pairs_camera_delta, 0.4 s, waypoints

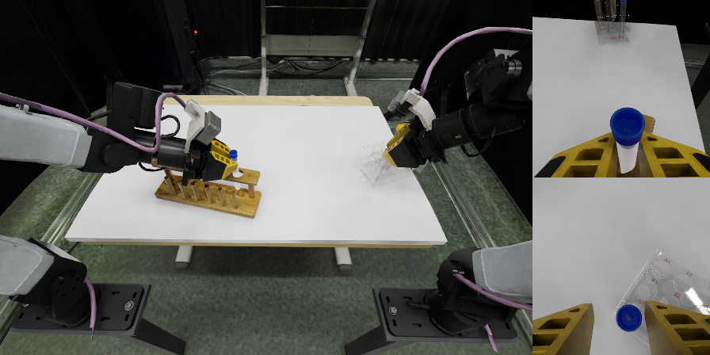R 259 -57 506, -55 22 80, 56 -62 55, 33. L -69 -29 484, 92 15 35, 14 72 -68, 12. Camera 466, -1 -66 -75

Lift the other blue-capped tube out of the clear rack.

R: position x=+2 y=-4 z=+4 rotation rx=+0.9 ry=+1.6 rz=-0.4 grip=-11 | L: position x=+2 y=+11 z=+21 rotation rx=+1.0 ry=+0.3 rz=-0.3 grip=-5
